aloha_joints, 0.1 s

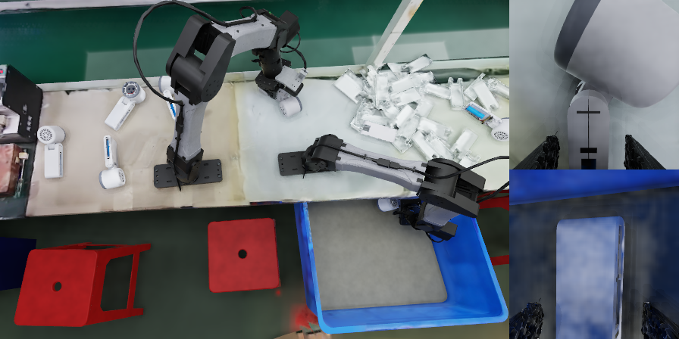R joints -120 161 84 -10 -30 -27, -124 -565 -236, 41 -28 -87, -91 -2 -42, 64. L joints -45 115 81 -56 14 83, 233 -106 41, -17 -18 -97, -78 62 2, 43. Camera -247 12 859, 27 -3 -96, -10 -100 0
[-0.788, 2.005, 1.420, -0.970, 0.253, 1.448, 0.46, -2.098, 2.812, 1.461, -0.179, -0.531, -0.477, 0.69]

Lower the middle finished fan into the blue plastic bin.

[-0.766, 1.951, 1.502, -1.097, 0.255, 1.463, 0.47, -2.154, 2.719, 1.449, -0.287, -0.536, -0.543, 0.69]
